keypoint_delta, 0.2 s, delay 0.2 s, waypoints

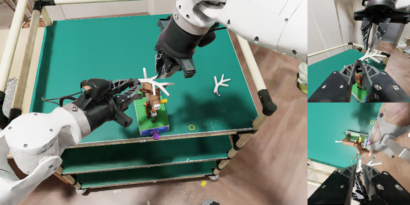R 18 462 357, -34 94 -2, 37 11 -92, 17. L -49 483 331, 64 30 71, 74 1 -67, 14. Camera 746, 1 86 51, 100 -1 0

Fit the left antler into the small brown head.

R534466483475489502469487486 L496497504498500501518504483
